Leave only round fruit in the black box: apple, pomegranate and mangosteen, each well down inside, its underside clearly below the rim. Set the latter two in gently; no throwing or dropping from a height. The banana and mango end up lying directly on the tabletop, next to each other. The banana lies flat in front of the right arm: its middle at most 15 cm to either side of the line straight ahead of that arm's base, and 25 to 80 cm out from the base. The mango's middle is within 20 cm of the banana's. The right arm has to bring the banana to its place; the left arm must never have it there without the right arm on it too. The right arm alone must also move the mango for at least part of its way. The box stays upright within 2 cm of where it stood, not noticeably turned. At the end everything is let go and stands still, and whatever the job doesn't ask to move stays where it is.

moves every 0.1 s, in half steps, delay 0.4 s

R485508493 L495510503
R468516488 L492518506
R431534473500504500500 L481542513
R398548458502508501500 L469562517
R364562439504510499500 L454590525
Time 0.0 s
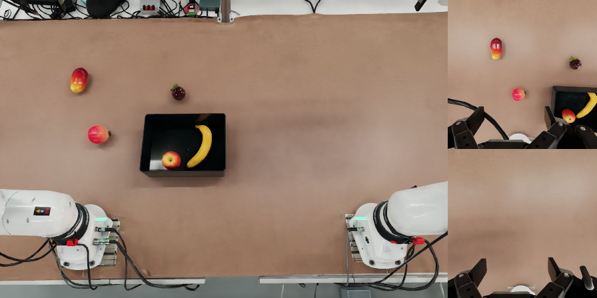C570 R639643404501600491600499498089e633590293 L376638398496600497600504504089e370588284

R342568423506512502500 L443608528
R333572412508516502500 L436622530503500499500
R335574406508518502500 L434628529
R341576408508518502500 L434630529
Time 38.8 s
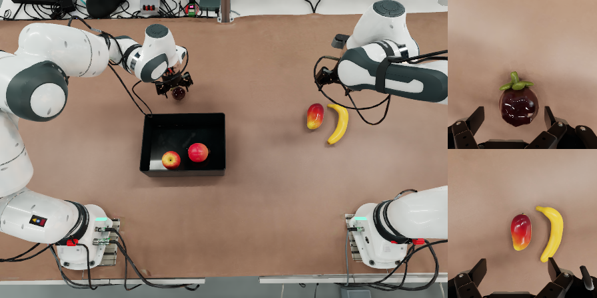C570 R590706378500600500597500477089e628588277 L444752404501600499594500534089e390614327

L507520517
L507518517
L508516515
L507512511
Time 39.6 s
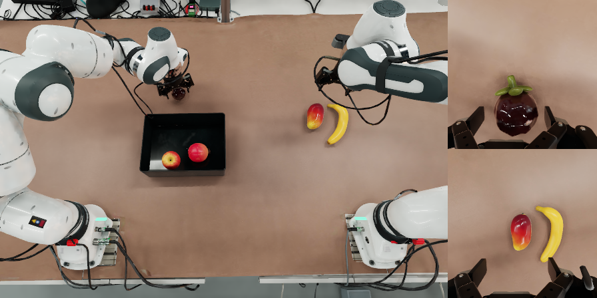C570 R590706378500600500597500477089e628588277 L445756405500600500594500535089e391617328

L496494499
L497496497
L497496497
L497496497
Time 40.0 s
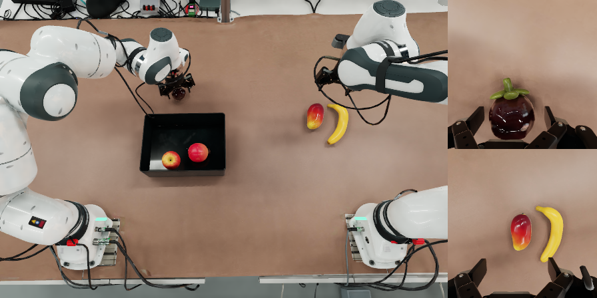C570 R590706378500600500597500477089e628588277 L445757406500600500594500535089e392618329

L497496497
L497496497
L497496497
L497496497
L497496497
L497496497
L497496497
L497498495
L497498495
L497500495
L497500495
L499500496
hold
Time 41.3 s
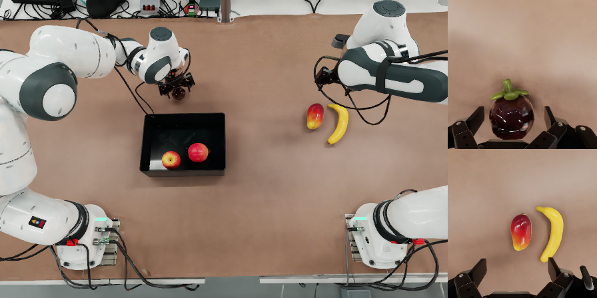C570 R590706379500600500597500477089e628588277 L445756406500600500594500535089e392618329

hold
hold
hold
L502500501501502498460
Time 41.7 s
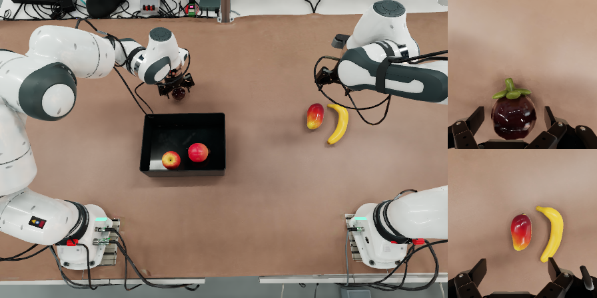C570 R590706379500600500597500477089e628588277 L445756406499600500594501535089e392617329

L502500501501502498460
L502500501501502498460
L502500501501502498460
L502502501500502500460
L502502501500502500460
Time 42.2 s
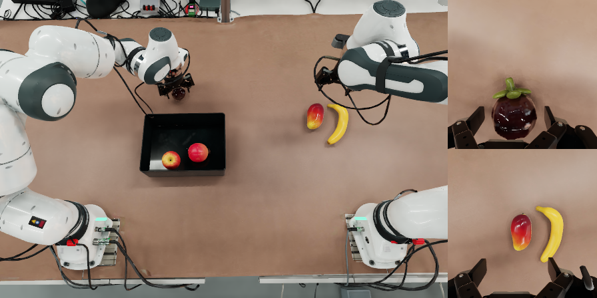C570 R590706379500600500597500477089e628588277 L445756406500600500594500535072e392617329

L501502503500502500460
hold
hold
hold
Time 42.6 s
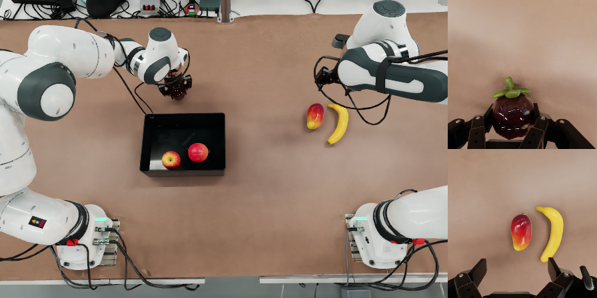C570 R590706379500600500597500477089e628588277 L445756406500600500594500535058e392617329

hold
hold
hold
hold
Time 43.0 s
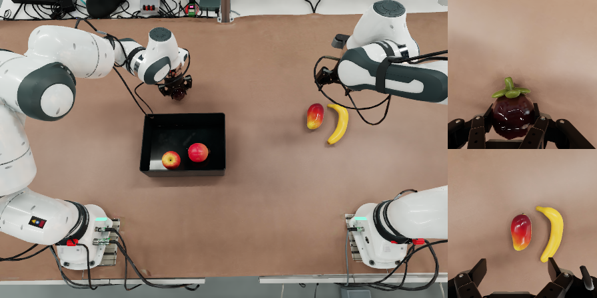C570 R590706379500600500597500477089e628588277 L445756406500600500594500534058e392617329

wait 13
L500486500
L500468500
L499428496
L498390487
L494356454
L491336425
L488344376
L482360334494496498490
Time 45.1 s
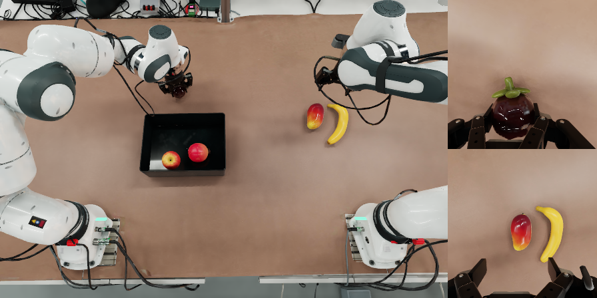C570 R590706379500600500597500477089e628588277 L446752408500600501594499534058e391615326

L476390301494496498490
L470412282496496501490
L466442281496494501490
L467464285497492501490
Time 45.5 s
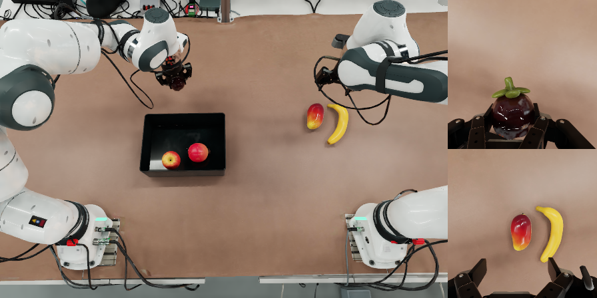C570 R590706379500600500597500477089e628588277 L448730400500600502595499532058e387604315

L469498317498490499490
L475526349501490498490
L480566393501490496490
L485596424501490496490
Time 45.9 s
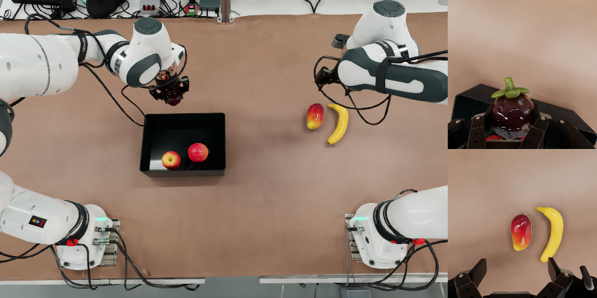C570 R590706379500600500597500477089e628588277 L447720373499600500595501530058e383593296

L489610450499490497490
L493616470498492499490
L499606483498492499490
L501596492498492499490
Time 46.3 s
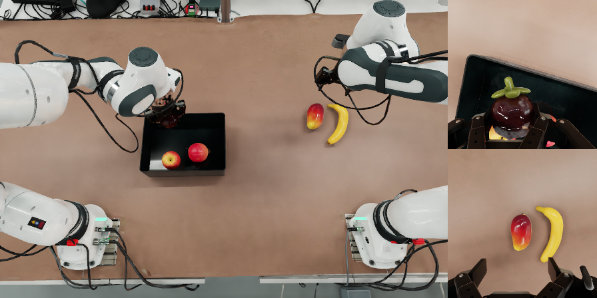C570 R590706379500600500597500477089e628588277 L444727356499600501595500531058e382590287

L497576495498492499490
L496560499500492500490
L498542499502492501490
L500530500502494501490
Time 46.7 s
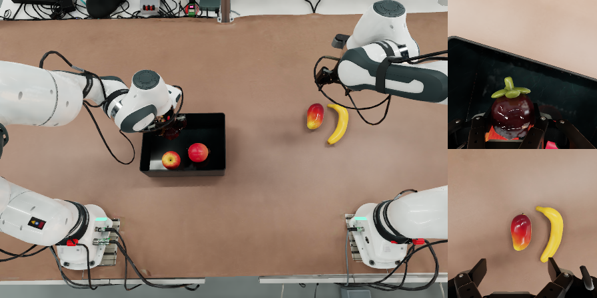C570 R590706379500600500597500477089e628588277 L444743352500600500595500531058e385593295

L501522498501494503490
L501518498501494503490
L500514500501492503490
L500512500502492501490
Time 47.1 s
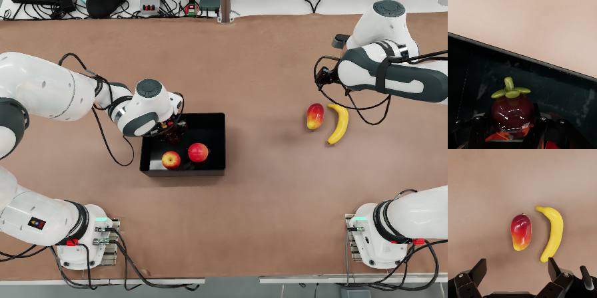C570 R590706379500600500597500477089e628588277 L443752352501600499595499532058e387596303

L500508500502494501490
L498506499502494501490
L499502497502494501490
L499502497502494501490
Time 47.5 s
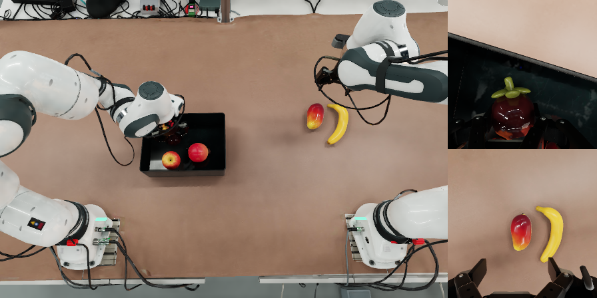C570 R590706379500600500597500477089e628588277 L444754352500600499595500532058e388598305

L499502497502494501490
L499502497502494501490
L497502497501494503490
L497502497
L497502497
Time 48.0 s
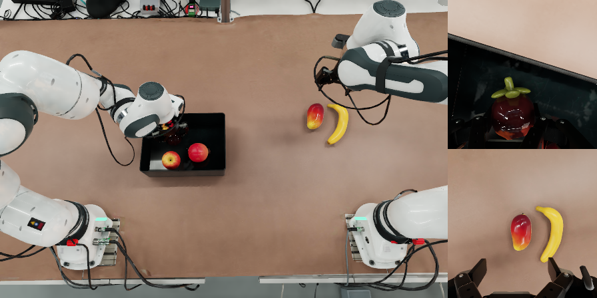C570 R590706379500600500597500477089e628588277 L444755352501600499595500532058e389598306

L497502497
L497502497
L497502497
L497502497500498500531
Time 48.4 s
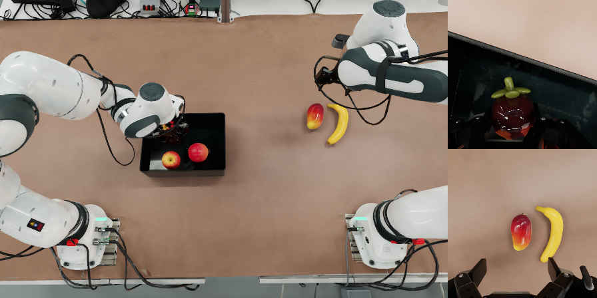C570 R590706379500600500597500477089e628588277 L444755352500600500594500534058e389598305

L497502497500498500531
L497502497500498500531
L497500497500498500524
L497500497500500500511
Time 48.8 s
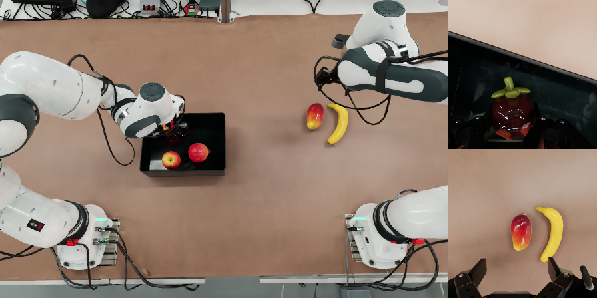C570 R590706379500600500597500477089e628588277 L444755352500600500594500534058e389598305

hold
hold
hold
hold
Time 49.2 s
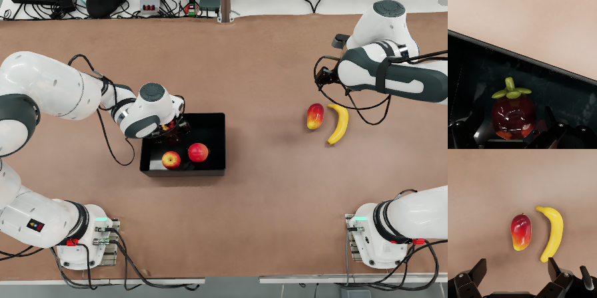C570 R590706379500600500597500477089e628588277 L444755352500600500594500535089e389598305

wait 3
L500478500
L500458500
L500410500
L497366497
L493318496
L487288496
L485286493
L488298492
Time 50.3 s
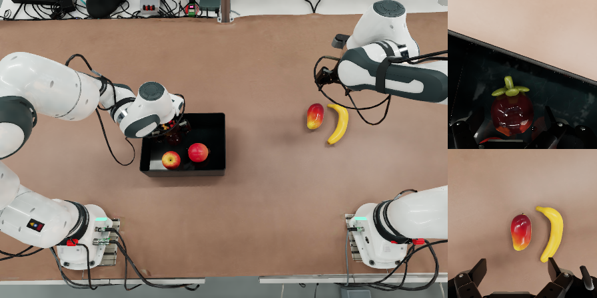C570 R590706379500600500597500477089e628588277 L445750353501600500594499535089e387595299

L493344489
L500388487
L504440487492504498500
L508474488490504497500
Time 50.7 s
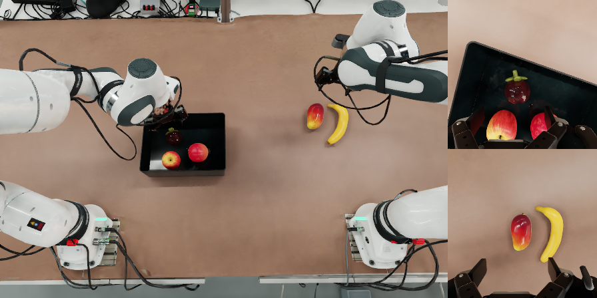C570 R590706379500600500597500477089e628588277 L444720354499600502593500536089e380589280

L510490489490504497500
L511494491490504497500
L511494491490504497500
L511494491490504497500
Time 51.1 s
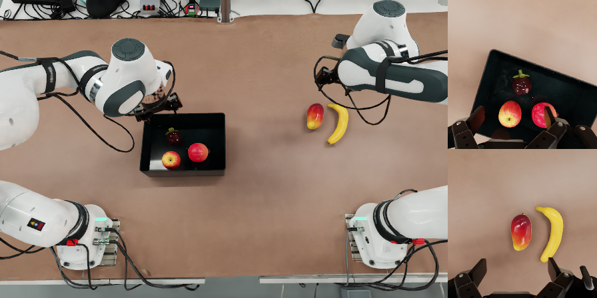C570 R590706379500600500597500477089e628588277 L442707353498600504593500536089e375587268

L510494495492502498500
L509494499
L506498502
L504502501
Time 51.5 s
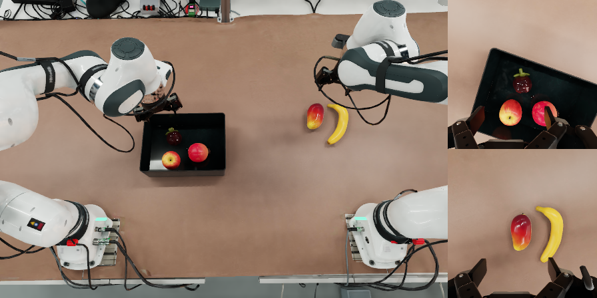C570 R590706379500600500597500477089e628588277 L443707352499600502594500535089e375587268

L502504501
L502504501
hold
hold
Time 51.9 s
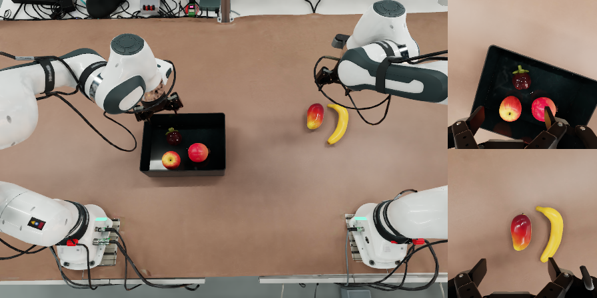C570 R590706379500600500597500477089e628588277 L443706352500600500594500534089e375587268

hold
hold
hold
hold
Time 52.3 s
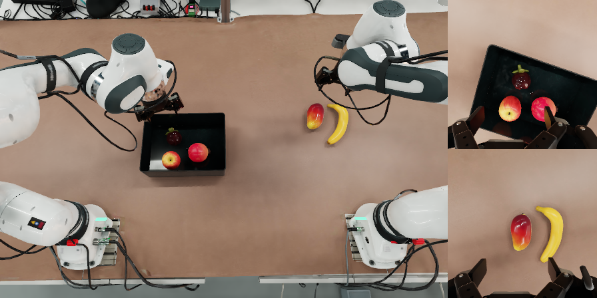C570 R590706379500600500597500477089e628588277 L444706352500600500594500534089e376587269

hold
hold
hold
hold
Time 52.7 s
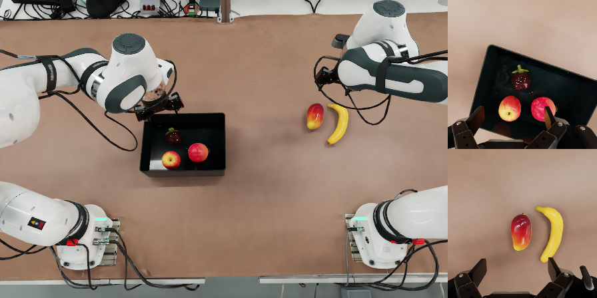C570 R590706379500600500597500477089e628588277 L444706352500600500594500534089e376587269

hold
hold
hold
hold
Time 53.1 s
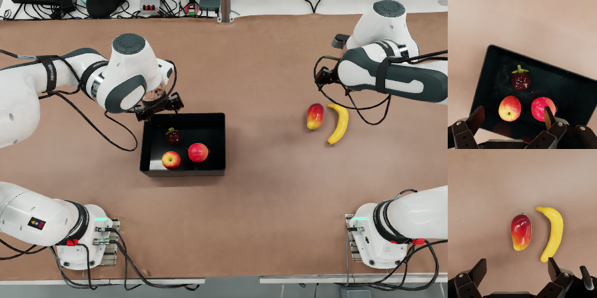C570 R590706379500600500597500477089e628588277 L444706352500600500594500534089e376587269

hold
hold
hold
hold
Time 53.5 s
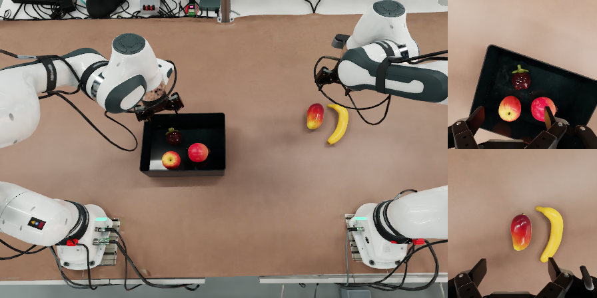C570 R590706379500600500597500477089e628588277 L444706352500600500594500534089e376587269

done
